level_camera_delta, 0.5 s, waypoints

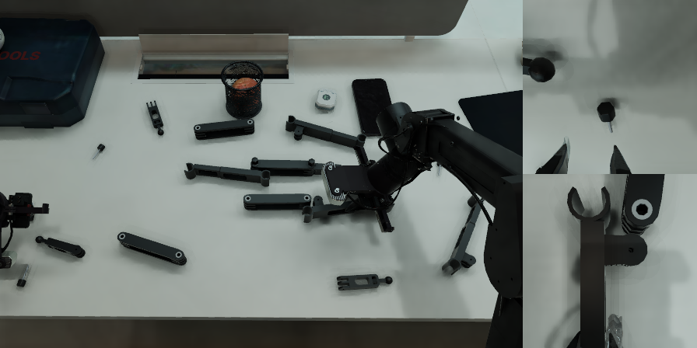R 157 700 352, -46 89 -7, -15 0 99, 11. L -453 675 333, 0 93 38, -100 -1 3, 27. Camera 724, -1 85 52, 100 1 0

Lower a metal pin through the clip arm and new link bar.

R500500500500500500489 L490504499499492499499
